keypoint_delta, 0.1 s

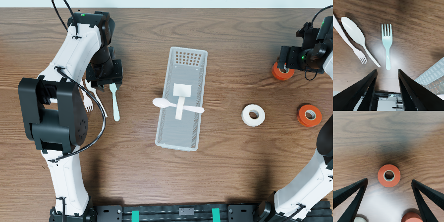R 419 708 429, 7 88 47, 99 0 -14, 92. L -178 710 334, 1 98 -18, 99 2 15, 45. Camera 792, 0 94 34, 100 0 0

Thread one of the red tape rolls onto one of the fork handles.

R499531502495500500504501500 L495535508499494477511495478
